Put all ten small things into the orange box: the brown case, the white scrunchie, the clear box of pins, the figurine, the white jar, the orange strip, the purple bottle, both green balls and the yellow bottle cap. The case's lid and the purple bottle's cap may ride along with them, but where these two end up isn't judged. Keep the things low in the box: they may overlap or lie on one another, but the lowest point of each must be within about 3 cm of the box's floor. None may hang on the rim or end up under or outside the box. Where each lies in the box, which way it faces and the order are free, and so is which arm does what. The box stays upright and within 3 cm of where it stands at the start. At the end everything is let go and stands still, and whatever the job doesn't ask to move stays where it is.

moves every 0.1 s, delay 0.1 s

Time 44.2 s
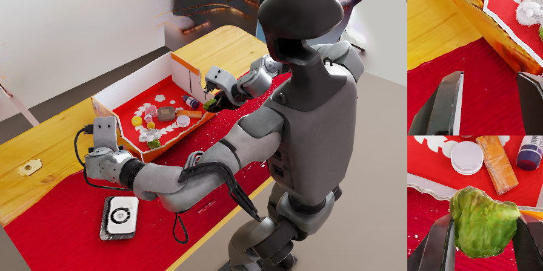C550 R511687432441574531546499589029e567660452 L452688395496567574600500506031e493644340

R499499502 L497497498
R499499502 L497498498
L498499498
L498500498
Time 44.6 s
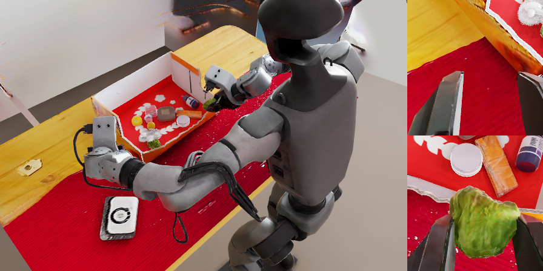C550 R511687432441574531546500589029e567660452 L451687395495567574600500506031e493644340

hold
hold
hold
hold
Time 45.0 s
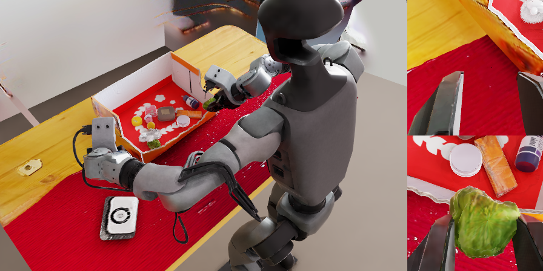C550 R511687432441574531546500589029e567660452 L451687394495567574600501507031e493644340

R489501511
R478503522500501501490
R467513533499502498490
R461523537498502495490
R473537530495501488490
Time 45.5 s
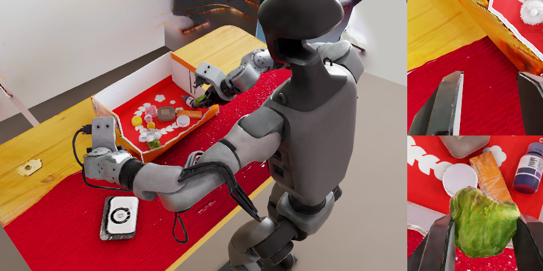C550 R503690439442576530547501589029e565658452 L451687394495567574600501507031e493644340

R489548519492499483490e481503487
R501544511494499485490e489511486
R502533509497500491490
R502517510500500496490
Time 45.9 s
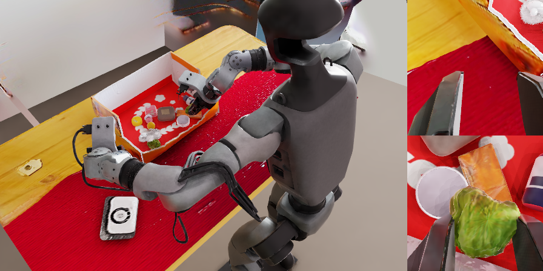C550 R498704444455586522546502589029e559658448 L451687394495567574600501507031e493644340

R500510505
R500504502501499499514e500505496
R499501502501500500512e500505496
R499498502501500500509
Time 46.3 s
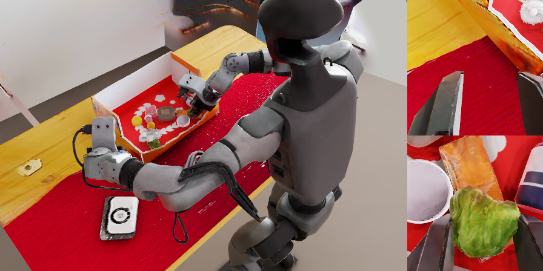C550 R499709445457588521546502589035e559659447 L451687394495567574600501507031e493644340

R499497504
R499498502
R498498501
R500485500502499502500
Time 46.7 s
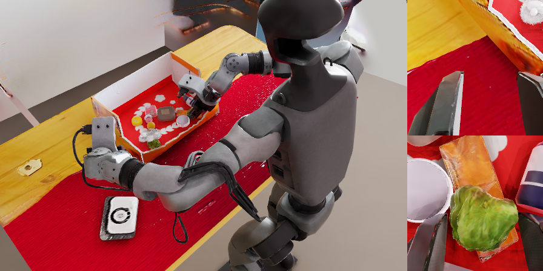C550 R499709445457588521546502589039e559660446 L451687394495567574600501507031e493644340

R501473498502498503500
R504454499504495510500
R507444501506493516500e521506509
R520452516508495519500e539512511
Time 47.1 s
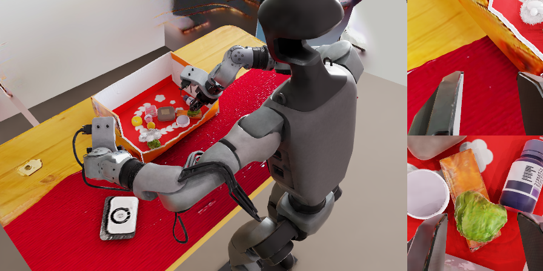C550 R500699447452584525544499590039e563659449 L451687394495567574600501507031e493644340

R529464528508497520500
R541478538508502516500
R545485528506503512500
R540488517503502508500
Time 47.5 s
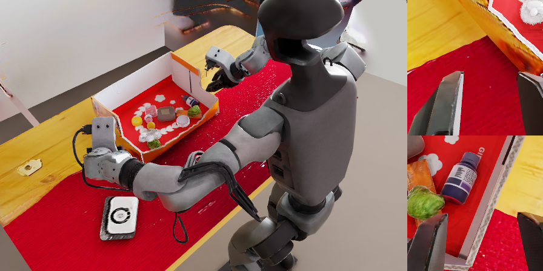C550 R513690457438572530544500590039e580662453 L451687394495567574600501507031e493644340

R533487512502501506500
R516490505501500504500e521500496
R506494502e507503496
R500498499
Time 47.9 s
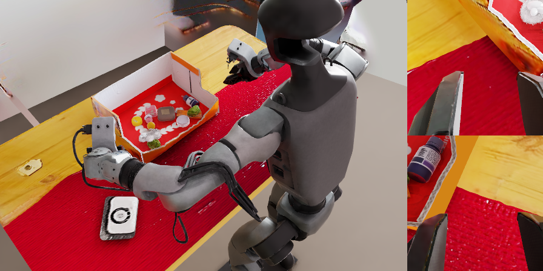C550 R523687460434568533545501589039e594662452 L451687394495567574600501507031e493644340

R502501502
R502501500
R501501500
R501501500
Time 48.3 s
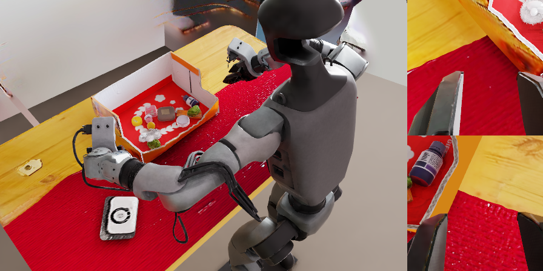C550 R523687461434567533545501589039e593662452 L451687394495567574600501507031e493644340

hold
hold
hold
hold
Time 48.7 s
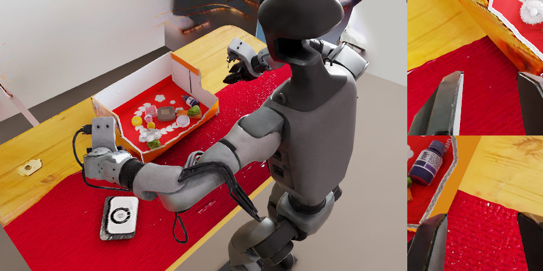C550 R523687461434567533545501589039e594662452 L451687394495567574600501507031e493644340

hold
hold
hold
hold
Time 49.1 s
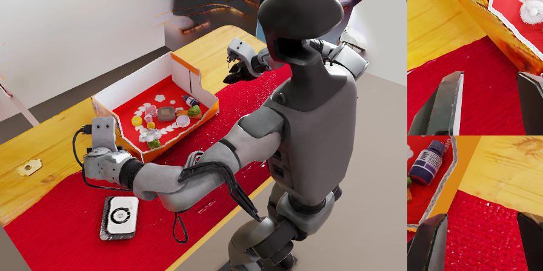C550 R523687461434567533545501589039e594662452 L451687394495567574600501507031e493644340

hold
hold
hold
hold
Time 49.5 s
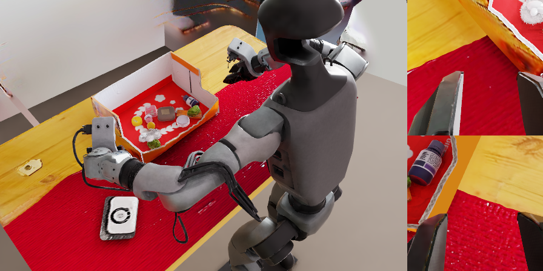C550 R523687461434567533545501589039e594662452 L451687394495567574600501507031e493644340

done
